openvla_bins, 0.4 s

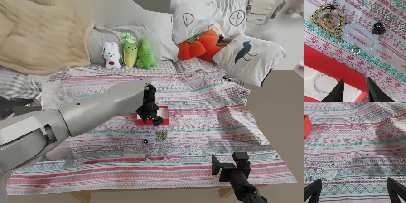R 303 236 635, -1 -41 91, 100 1 1, 89. L -26 96 773, -1 70 71, -83 40 -40, 32. Base. Camera 720, 1 -71 -70

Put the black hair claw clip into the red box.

128 128 128 128 128 128 253 128 157 111 127 118 119 108 128 128 128
